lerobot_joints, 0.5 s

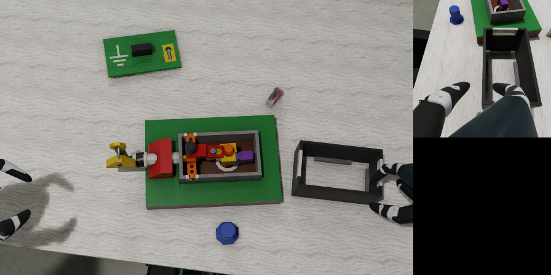R joints -41 -61 30 -1 7 12 44, 451 -245 111, -3 70 -71, 100 4 -1, 30, tips -6 67 200, 0 114 197, -12 80 139, -35 88 135, -57 99 133. L joints -108 102 -129 -39 -49 1 21, 345 282 225, 14 -87 -47, 96 24 -16, 44, tips -16 74 181, -7 170 173, 5 111 123, 28 117 119, 51 127 115. Camera 196 -3 1006, 33 5 -94, 14 -99 0
{"right_j1.pos": -40.7, "right_j2.pos": -60.7, "right_j3.pos": 30.3, "right_j4.pos": -0.9, "right_j5.pos": 6.7, "right_j6.pos": 11.6, "right_j7.pos": 43.8, "right_grip.pos": 32, "right_thumb_x.pos": -6.5, "right_thumb_y.pos": 67.2, "right_thumb_z.pos": 200.4, "right_index_x.pos": 0.3, "right_index_y.pos": 113.9, "right_index_z.pos": 197.4, "right_middle_x.pos": -12.1, "right_middle_y.pos": 80.1, "right_middle_z.pos": 138.5, "right_ring_x.pos": -34.9, "right_ring_y.pos": 88.4, "right_ring_z.pos": 134.6, "right_little_x.pos": -57.3, "right_little_y.pos": 99.3, "right_little_z.pos": 133.4, "left_j1.pos": -107.9, "left_j2.pos": 102.2, "left_j3.pos": -128.6, "left_j4.pos": -39.2, "left_j5.pos": -49.0, "left_j6.pos": 1.3, "left_j7.pos": 21.4, "left_grip.pos": 46, "left_thumb_x.pos": -16.3, "left_thumb_y.pos": 73.6, "left_thumb_z.pos": 180.7, "left_index_x.pos": -7.3, "left_index_y.pos": 170.0, "left_index_z.pos": 173.1, "left_middle_x.pos": 4.9, "left_middle_y.pos": 111.1, "left_middle_z.pos": 123.3, "left_ring_x.pos": 28.0, "left_ring_y.pos": 117.3, "left_ring_z.pos": 118.8, "left_little_x.pos": 51.3, "left_little_y.pos": 127.2, "left_little_z.pos": 115.1}

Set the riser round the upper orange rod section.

{"right_j1.pos": -40.1, "right_j2.pos": -60.4, "right_j3.pos": 30.5, "right_j4.pos": -0.7, "right_j5.pos": 6.5, "right_j6.pos": 11.1, "right_j7.pos": 43.4, "right_grip.pos": 38, "right_thumb_x.pos": -6.5, "right_thumb_y.pos": 67.4, "right_thumb_z.pos": 200.3, "right_index_x.pos": 0.2, "right_index_y.pos": 113.2, "right_index_z.pos": 197.2, "right_middle_x.pos": -12.0, "right_middle_y.pos": 80.1, "right_middle_z.pos": 138.5, "right_ring_x.pos": -34.9, "right_ring_y.pos": 88.4, "right_ring_z.pos": 134.6, "right_little_x.pos": -57.3, "right_little_y.pos": 99.3, "right_little_z.pos": 133.4, "left_j1.pos": -107.9, "left_j2.pos": 102.2, "left_j3.pos": -128.6, "left_j4.pos": -39.2, "left_j5.pos": -49.0, "left_j6.pos": 1.3, "left_j7.pos": 21.4, "left_grip.pos": 51, "left_thumb_x.pos": -16.3, "left_thumb_y.pos": 73.8, "left_thumb_z.pos": 180.8, "left_index_x.pos": -7.3, "left_index_y.pos": 169.5, "left_index_z.pos": 173.1, "left_middle_x.pos": 4.9, "left_middle_y.pos": 111.1, "left_middle_z.pos": 123.3, "left_ring_x.pos": 28.0, "left_ring_y.pos": 117.3, "left_ring_z.pos": 118.8, "left_little_x.pos": 51.3, "left_little_y.pos": 127.2, "left_little_z.pos": 115.1}
